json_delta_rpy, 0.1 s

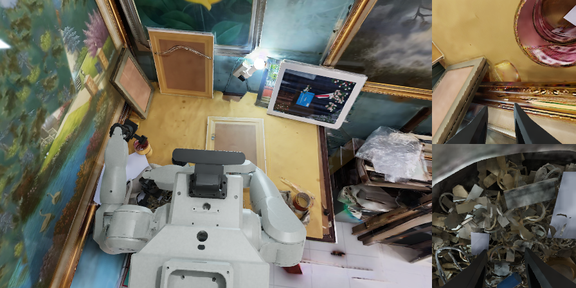R 267 299 48, -1 2 -100, 35 94 2, 38. L 572 461 175, 57 7 -82, -74 48 -47, 27. Camera -123 -29 1325, 49 3 -87, 7 -100 1

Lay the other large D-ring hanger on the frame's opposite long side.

{"right": {"position": {"x": 0.2, "y": 0.6, "z": 0.5}, "grip": 0.43}, "left": {"grip": 0.31}}
